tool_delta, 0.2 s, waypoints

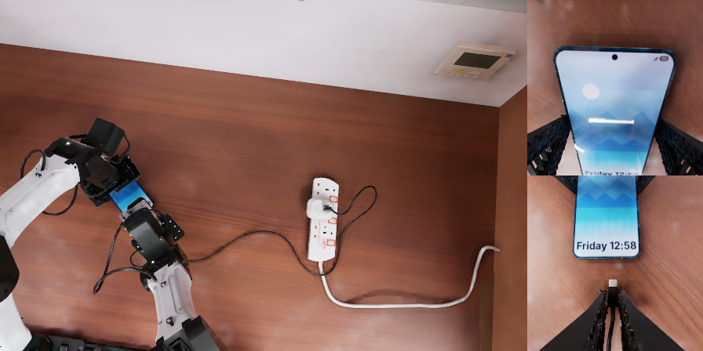R -268 940 119, -37 82 43, 77 1 64, 9. L -363 950 221, 1 100 -1, 77 0 64, 75. Camera 963, 0 97 25, 100 0 0

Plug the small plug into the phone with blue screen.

R506497507500501501491 L499497511502500499459
